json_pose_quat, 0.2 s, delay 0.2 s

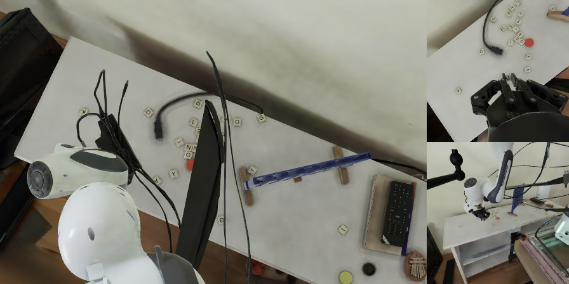R 404 373 67, 33 -18 -93, -56 -83 -3, 22. Camera 381 127 1266, 12 6 -99, 43 -90 0
{"arm": {"position": [0.404, 0.373, 0.067], "rotation": [0.039, 0.938, -0.290, 0.188], "gripper": 0.022}}

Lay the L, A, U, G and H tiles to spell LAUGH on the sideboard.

{"arm": {"position": [0.412, 0.441, 0.029], "rotation": [0.047, 0.953, -0.194, 0.229], "gripper": 0.000}}
